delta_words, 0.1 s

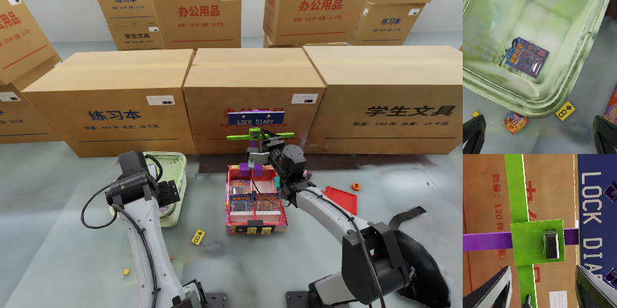R 109 498 543, -35 -2 94, 4 -100 -1, 59. L -248 549 315, -18 89 41, 92 0 40, 95. Camera 822, -2 73 68, 100 2 0

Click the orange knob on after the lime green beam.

R right 3 down 4 near 15 tipaway 0 close 1 L right 0 tipaway 0 open 1
